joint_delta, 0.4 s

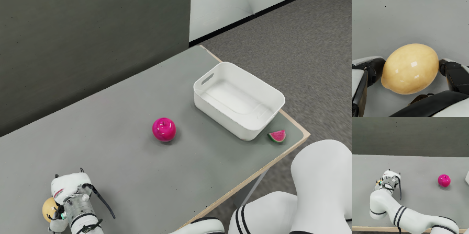R joints 33 -119 -124 45 112 66 -75, 500 268 35, 32 43 -84, 78 -62 -2, 72, tips 20 25 158, 17 123 164, -5 69 91, -24 67 80, -43 71 77. Camera 109 243 773, 35 -47 -81, -80 -60 0

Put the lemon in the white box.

R435543532836560582229456t500500500
